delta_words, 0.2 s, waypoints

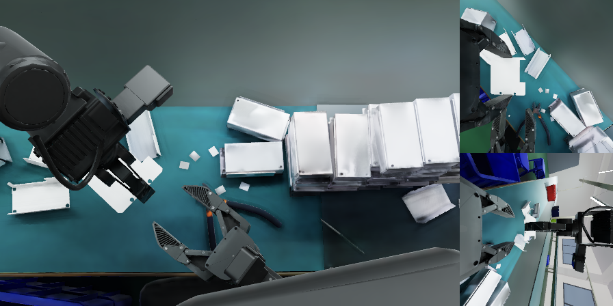R -90 768 90, -76 26 60, 62 1 79, 69. L -174 760 143, 0 100 -1, 74 -1 -67, 98. Camera 836, 0 97 22, 100 0 0

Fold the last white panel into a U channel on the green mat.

R left 23 away 20 tipaway 1 open 1 L right 4 up 8 away 17 tipaway 1 ccw 3 close 11
